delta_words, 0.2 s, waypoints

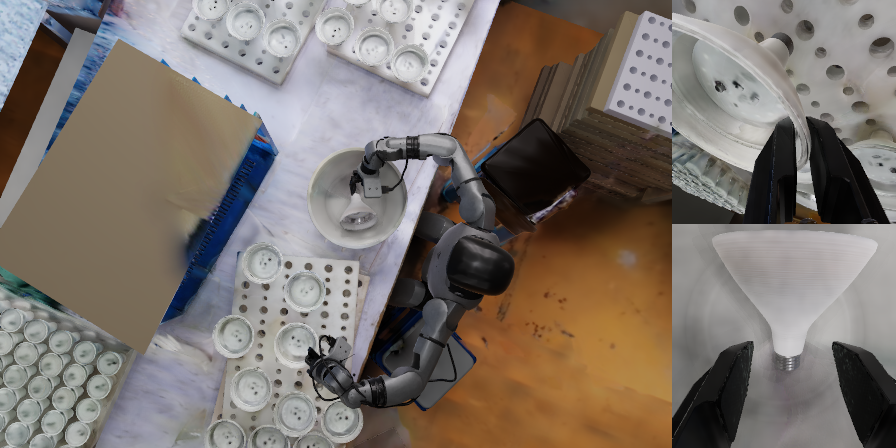R 70 1410 211, -17 83 -54, -97 -23 -5, 49. L -76 1274 -254, -42 90 11, 62 37 -69, 8. Camera 1504, 0 100 8, 100 0 0

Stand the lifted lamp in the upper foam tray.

R right 0 open 1 L right 1 down 16 near 2 tipnear 1 close 8
